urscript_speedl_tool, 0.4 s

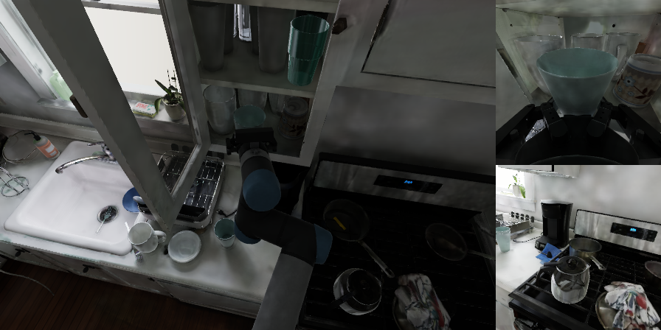R 6 562 531, -9 38 92, 100 1 10, 66. Camera 1131, 0 80 60, 100 0 0

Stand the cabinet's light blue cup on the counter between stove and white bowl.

speedl(in_tool([-0.070, 0.000, -0.148, -0.02, 0.00, 0.00]), a=5)
rq_move(178)
